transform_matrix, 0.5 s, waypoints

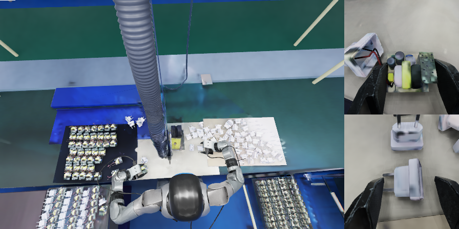R 260 -160 24, 11 69 -71, 99 -17 -1, 54. L 146 222 21, 27 -75 -61, -94 -35 2, 47. Camera 67 52 1064, 39 -3 -92, -6 -100 0
right matrix: 0.126 0.986 0.108 0.260 0.700 -0.165 0.695 -0.160 0.703 -0.012 -0.711 0.024; gripper: 0.054
left matrix: 0.228 -0.936 0.267 0.146 -0.565 -0.351 -0.747 0.222 0.793 0.019 -0.609 0.021; gripper: 0.047

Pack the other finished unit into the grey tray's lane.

right matrix: 0.121 0.987 0.107 0.260 0.693 -0.161 0.703 -0.167 0.711 -0.011 -0.703 0.074; gripper: 0.055
left matrix: 0.222 -0.936 0.275 0.146 -0.567 -0.353 -0.744 0.233 0.793 0.010 -0.609 0.051; gripper: 0.001
